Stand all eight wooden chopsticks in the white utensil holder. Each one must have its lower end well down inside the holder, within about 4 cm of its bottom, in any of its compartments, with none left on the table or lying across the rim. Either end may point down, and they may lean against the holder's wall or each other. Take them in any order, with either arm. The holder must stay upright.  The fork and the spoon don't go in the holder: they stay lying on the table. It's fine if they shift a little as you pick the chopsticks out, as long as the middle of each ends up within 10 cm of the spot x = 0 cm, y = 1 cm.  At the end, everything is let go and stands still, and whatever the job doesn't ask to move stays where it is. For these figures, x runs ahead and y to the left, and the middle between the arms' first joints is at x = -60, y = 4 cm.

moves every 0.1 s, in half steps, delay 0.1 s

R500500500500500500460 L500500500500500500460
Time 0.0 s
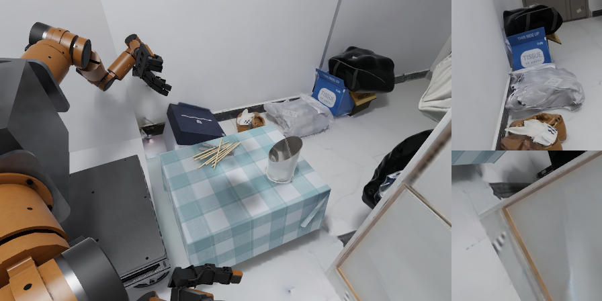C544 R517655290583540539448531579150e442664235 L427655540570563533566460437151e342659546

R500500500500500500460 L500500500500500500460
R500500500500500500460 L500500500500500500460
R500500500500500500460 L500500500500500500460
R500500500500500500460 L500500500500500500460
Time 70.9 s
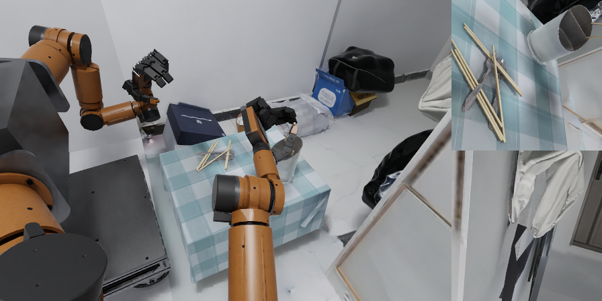C544 R558616400596481520527546416011e514628269 L443621451560550438565424501085e348672480

R519616564476506513500e494508572
R513638580472508513500e490508591
R506638575471510511500e483504595
R499608560473506505500e483500581
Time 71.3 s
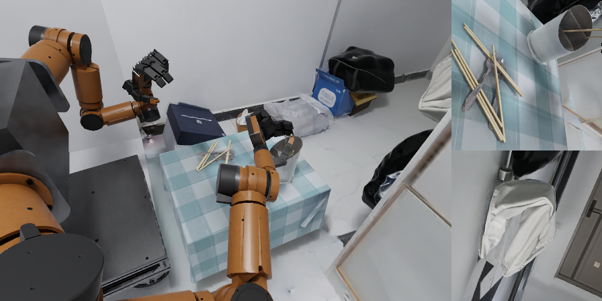C544 R561642413598492517518532407011e513629280 L443621451560550438565424501085e348672480

R498564538484504502500e486498553
R498522514e494500519
R498504502
hold
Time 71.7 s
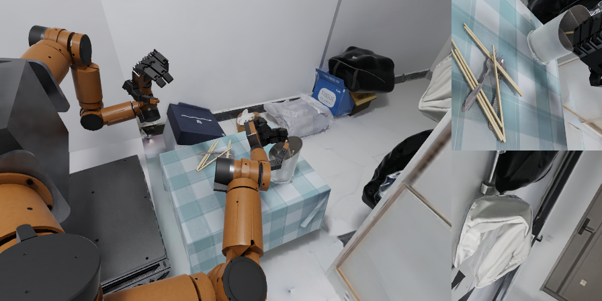C544 R561650418599494515516525405011e511629288 L443621451560550438565424501085e348672480

hold
hold
R500500500500500500515
R500500500500500500515
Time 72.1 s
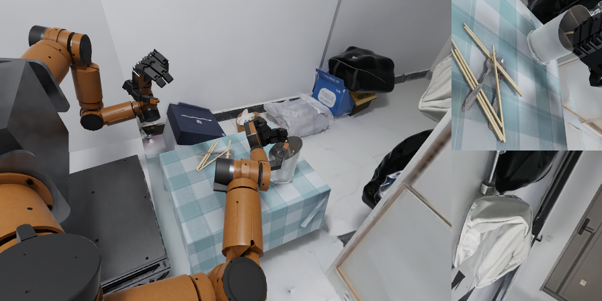C544 R561650418599494515516525405020e511629288 L443621451560550438565424501085e348672480

hold
hold
hold
hold
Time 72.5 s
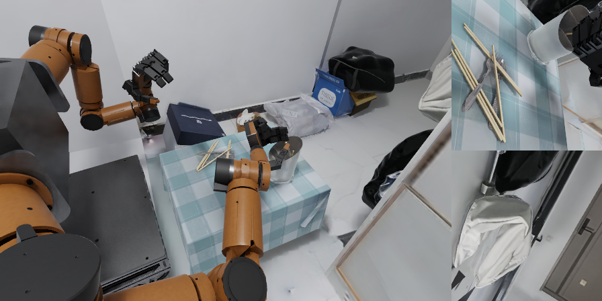C544 R561649418599494515516525405025e511629288 L443621451560550438565424501085e348672480

hold
R500488496
R501476494
R501472492
R501476492
R501476494e494512499
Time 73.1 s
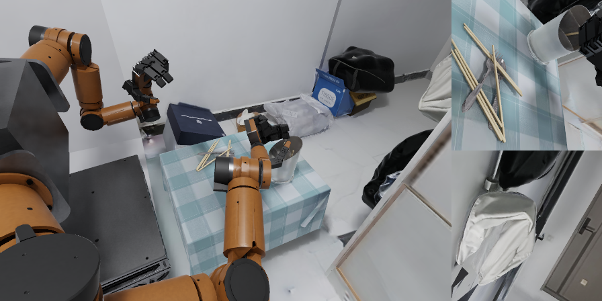C544 R561645416599494515516525405025e512628287 L443621451560550438565424501085e348672480

R501474494e494514503
R498474496
R498472496
R501472494
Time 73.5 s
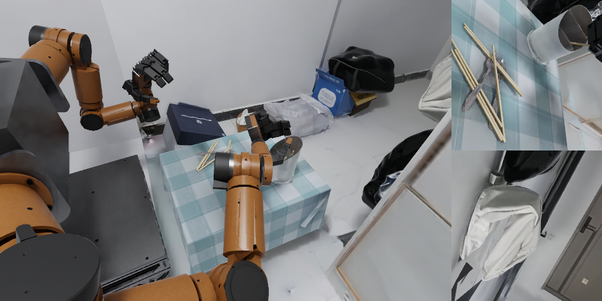C544 R560639415599494515516525405025e511629287 L443621451560550438565424501085e348672480

R500476496
R500488498e493510505
Re491514505
hold
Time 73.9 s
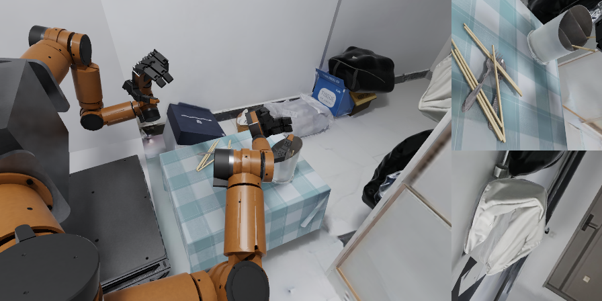C544 R561636414599494515516525405025e512629287 L443621451560550438565424501085e348672480

hold
hold
hold
hold
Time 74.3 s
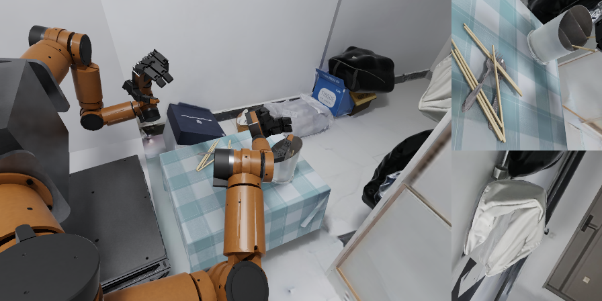C544 R561636414599494515516525405025e511629287 L443621451560550438565424501085e348672480

R498500504e500502500
R489498511506498503500e498502502
R475494521511496507500e498504504
R462492530513494511500e495504509
R451488539517492514500e495504511
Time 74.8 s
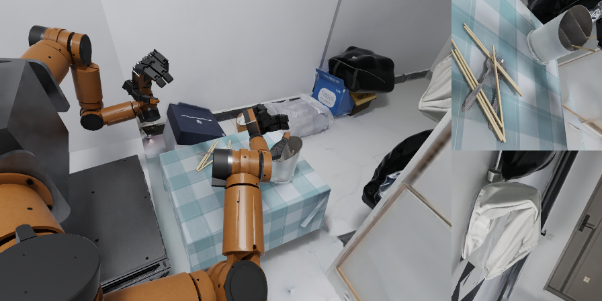C544 R556635419598498518517533407025e511630288 L443621451560550438565424501085e348672480

R443484544522492519500e492504513
R439482546526492523500e490506515
R434478547527492525500e490508517
R433476545529494527500e488508519
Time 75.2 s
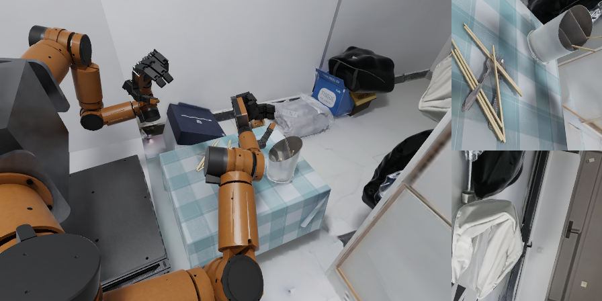C544 R543630429596510524516553417025e509631292 L443621451560550438565424501085e348672480

R433474543531496532500e486508521
R439476538530498536500e485508523
R444476532530500540500e483510522
R453482527530502540500e483510522
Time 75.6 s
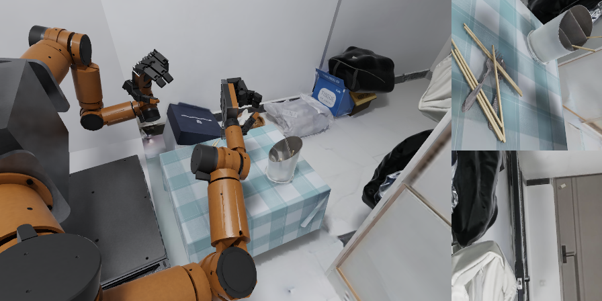C544 R528624438589532531496575434025e505633297 L443621451560550438565424501085e348672480

R461490522527506543500e481510524
R468500515525510545500e481510524
R475510507523514547500e479510524
R482526502519516546500e479510524
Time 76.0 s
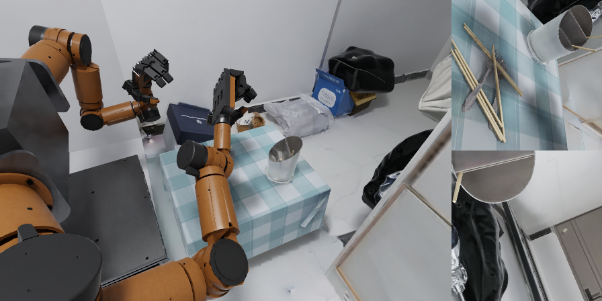C544 R523624440579552532467580450025e501635301 L443621451560550438565424501085e348672480

R488538497517518546500e477510522
R491550489513520546500e477510522
R492564483507522545500e478508520
R490574477503524543500e478508520
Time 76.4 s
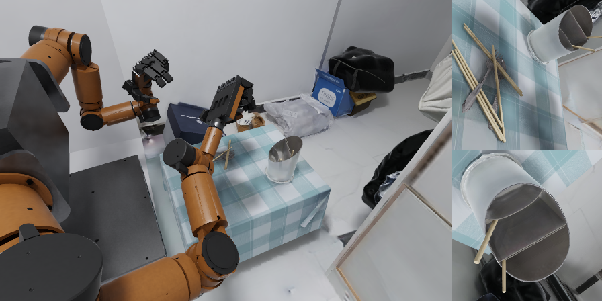C544 R522634438561575527434567465025e497637306 L443621451560550438565424501085e348672480

R487582470502524540500e478508520
R484586464498524538500e478508518
R478588459494524536500e478506518
R475588455492524533500e478506518
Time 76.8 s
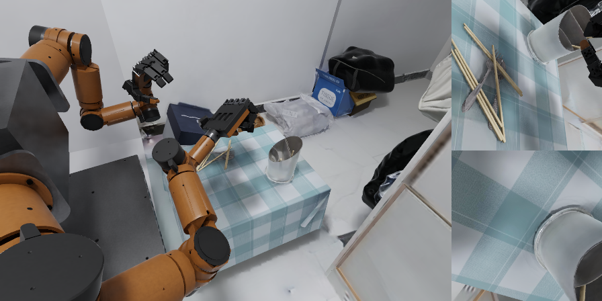C544 R519653429541590516412543480025e492639310 L443621451560550438565424501085e348672480

R473584453491524529500e480504516
R473576453489520525500e482504514
R471568453488518521500e483504512
R473558455488518517500e485504512
